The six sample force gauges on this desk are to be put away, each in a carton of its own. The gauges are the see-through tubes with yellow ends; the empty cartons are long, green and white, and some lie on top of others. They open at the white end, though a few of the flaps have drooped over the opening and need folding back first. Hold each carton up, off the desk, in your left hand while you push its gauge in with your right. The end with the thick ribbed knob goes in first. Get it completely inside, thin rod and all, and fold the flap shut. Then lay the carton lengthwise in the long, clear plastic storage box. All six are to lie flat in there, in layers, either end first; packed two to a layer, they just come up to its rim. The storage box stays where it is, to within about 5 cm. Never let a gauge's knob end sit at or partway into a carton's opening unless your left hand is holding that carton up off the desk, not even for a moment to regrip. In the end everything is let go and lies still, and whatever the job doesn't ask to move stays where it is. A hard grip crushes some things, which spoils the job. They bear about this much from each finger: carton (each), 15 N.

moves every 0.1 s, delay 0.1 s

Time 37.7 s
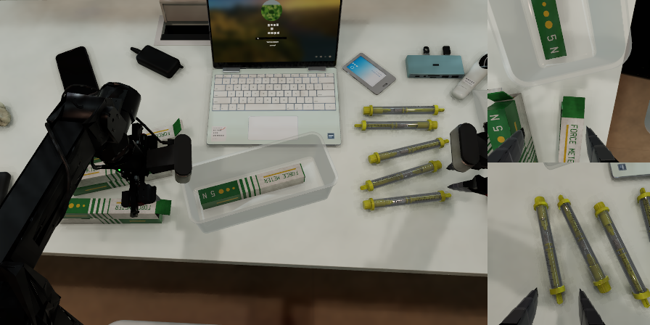C563 R580692332440580506509499600037 L439685328519598501504500400055

R504504495498490499500 L479501493499505500500
R503503495498492499500 L483501494499505500500
R503503495497493499500 L485501494499504500500
R503502496497493499500 L486501494499503500500
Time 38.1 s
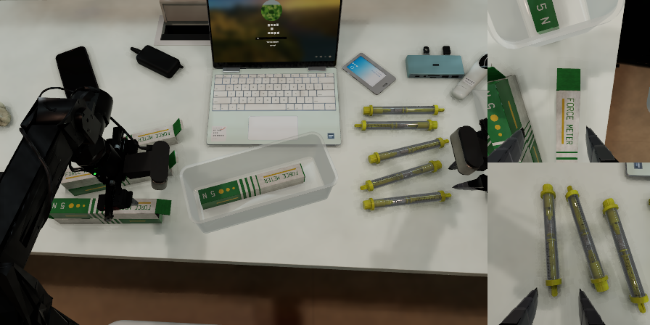C563 R582694333442581500497498600037 L431685327519598500499500400055

R502502495497494500500 L489501495
R501501494497495500500 L491501496499502500500
R500501494497496500500 L492501496
R500501494497496500500 L493501496499502500500
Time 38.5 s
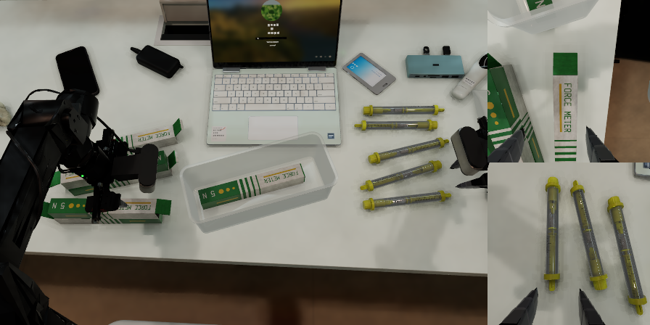C563 R583694334442582497491497600037 L427685326518598500498500400055

R500501494497496500500 L493501496
R500501494497497500500 L493501496499502500500
R500500494497498500500 L495501496
R499500494497499500500 L498500497
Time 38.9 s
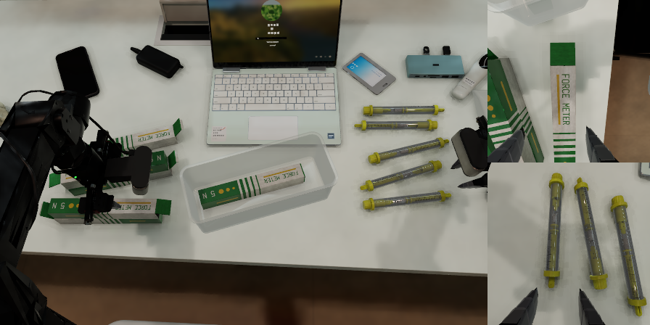C563 R584695334443582495487497599037 L424685326518598500497500400055

R498500494497500500500 L500500497
R498500494497500500500 L501500498
R498500494497500500500
R498499495 L501500498
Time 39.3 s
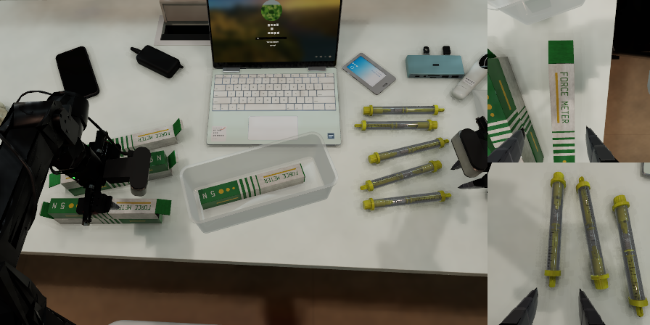C563 R584695333443582494486498599037 L424685325518598499496500400055

R499499497
hold
hold
hold
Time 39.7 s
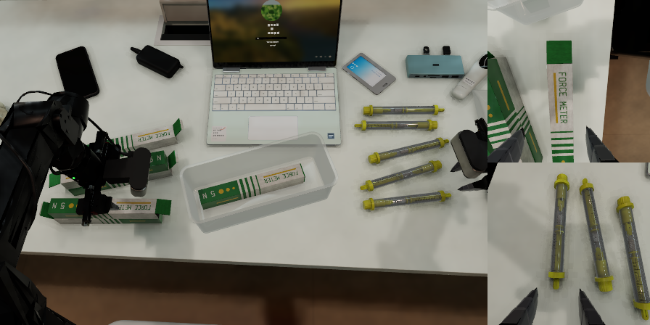C563 R584695332443582492486499599037 L424685325518598499496499400055

hold
R492512497500500500495 L502513499500500500495
R485525494500500500495 L503525498500500500495
R487522497 L502522500501499500493
R487521501502501500495 L503520503502499500491
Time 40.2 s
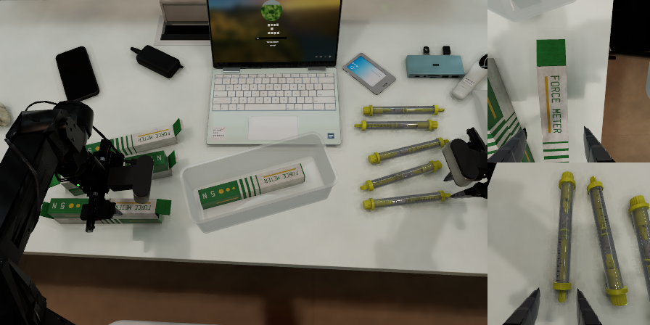C563 R580702330443582490485502599033 L424692323518598497496497400049

R485524500502502500495 L504523503502499500493
R484524500 L504524502
R485520503 L504521504
R492510505503501502479 L502513504501499500495
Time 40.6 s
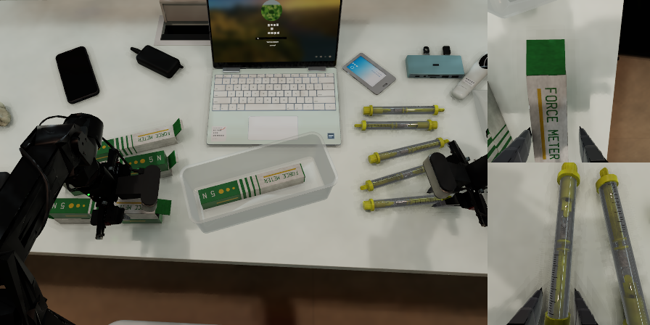C563 R575709328444582490486502599028 L426699323518598498496499400043

R497503504502501502479 L501506503500499500495
R499501502501501501489 L501502502500499500491
R499501502501501501490 L501501501500500500491
R499501502501500501490 L500501501500500500491
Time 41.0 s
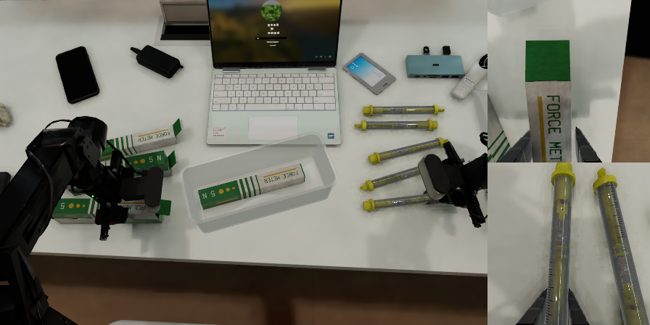C563 R574711329444582492486500599017 L426701323518598498496499400032

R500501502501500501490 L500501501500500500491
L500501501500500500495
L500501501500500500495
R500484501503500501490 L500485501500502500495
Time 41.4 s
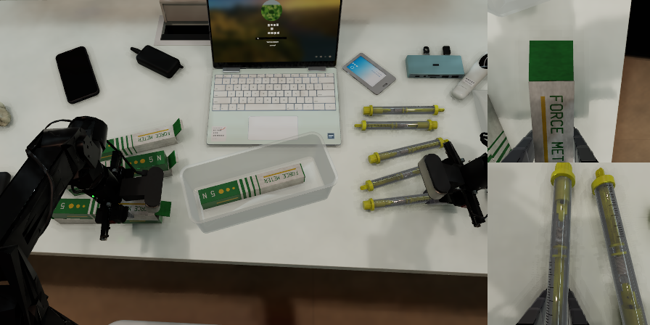C563 R574711329443582493487500599017 L426701323518598498496499400032

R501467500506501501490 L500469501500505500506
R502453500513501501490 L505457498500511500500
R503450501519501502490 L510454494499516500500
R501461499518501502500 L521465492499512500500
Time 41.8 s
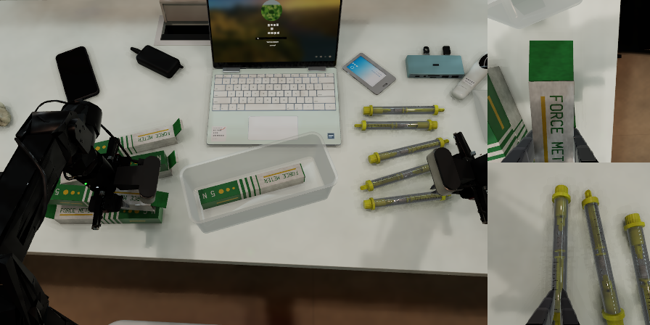C563 R575699330443582503488488599005 L427690326518598499488501401032

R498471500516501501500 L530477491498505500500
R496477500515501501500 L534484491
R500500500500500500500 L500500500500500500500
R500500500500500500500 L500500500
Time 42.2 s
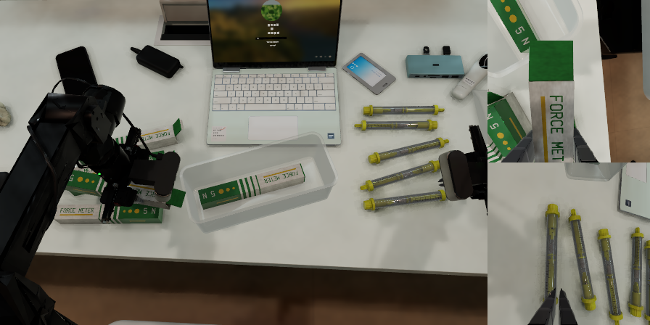C563 R574689329442579519490470595003 L438682323518598496479500402032

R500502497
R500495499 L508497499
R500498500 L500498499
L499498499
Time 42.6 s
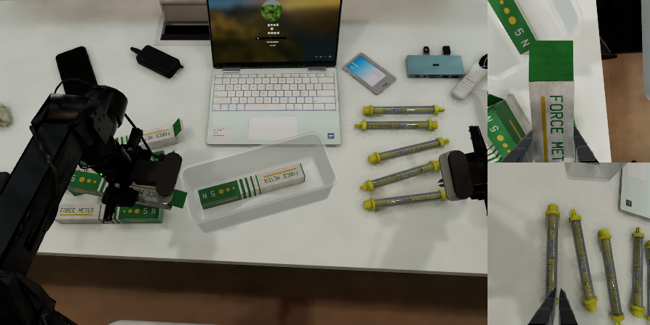C563 R574690328442579517490471595003 L438682324518598496479500402032

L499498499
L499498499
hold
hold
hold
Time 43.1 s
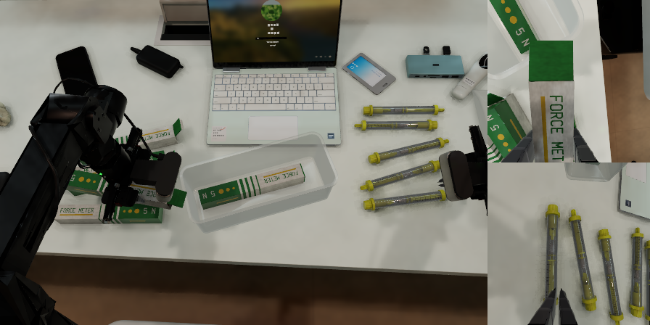C563 R574689328442579518490471595003 L437682324518598496479500402032

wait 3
R508505503494499499535
R515509505489499499535
R512510502490499499522
R510509498489499499500
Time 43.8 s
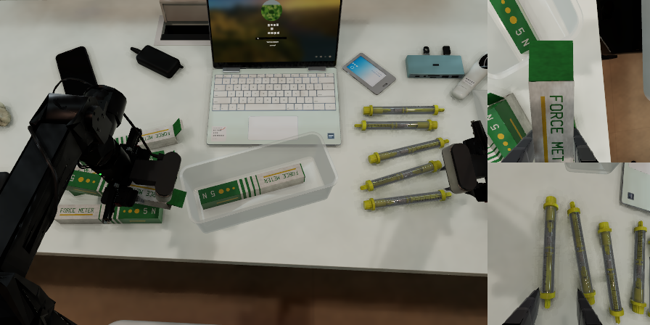C563 R577691331443581513488477597035 L437682324518598496479500402032

R510507501490498500500
R512509501489499500500
R508506498492499500500
R506504498493499500500
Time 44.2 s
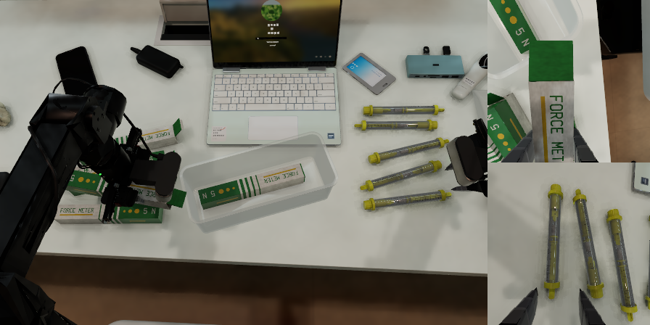C563 R581693332443582503487488598037 L437681324518598496479500402032

R506504499494499500500
R507506499493499500500
R507506498493499500500
R507506498493499500500
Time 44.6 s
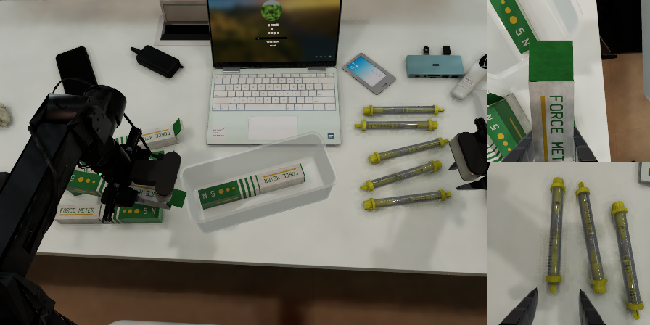C563 R583695333443582497486494599037 L437681324518598496479500402032

R506504498494500500500
R503502497496500500500
R501501497
R501501497
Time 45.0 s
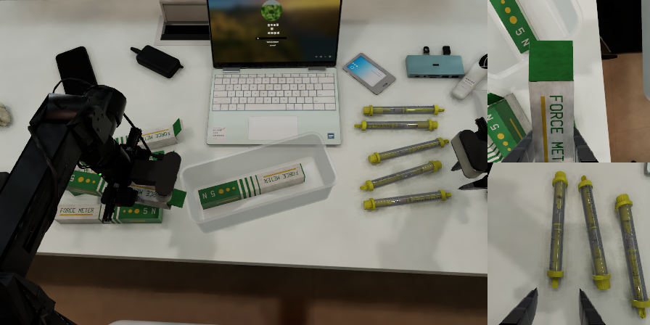C563 R584696333444582493486498599037 L437681324518598496479500402032

R501501498
R501501498
R501501498
hold
